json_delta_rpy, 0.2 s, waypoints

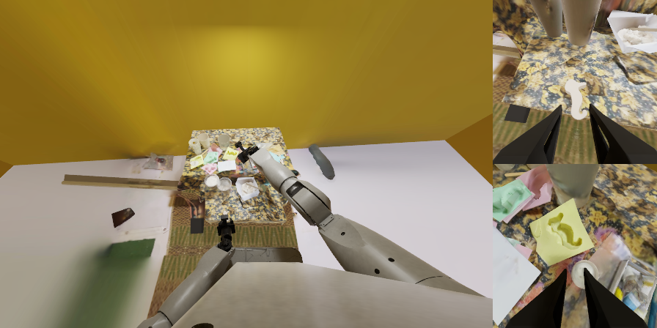R 744 100 156, 43 45 -79, 72 -69 0, 27. L 342 187 17, 78 12 -62, 14 -99 -2, 44. Base. Camera 161 59 969, 54 0 -84, 0 -100 0

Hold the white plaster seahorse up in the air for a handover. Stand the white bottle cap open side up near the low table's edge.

{"right": {"position": {"x": 1.3, "y": -1.1, "z": 0.2}, "rotation": {"roll": 0.3, "pitch": 0.0, "yaw": 0.2}, "grip": 0.25}, "left": {"grip": 0.44}, "base": {"forward": -0.3, "left": 0.3, "turn_left": 0.0}}
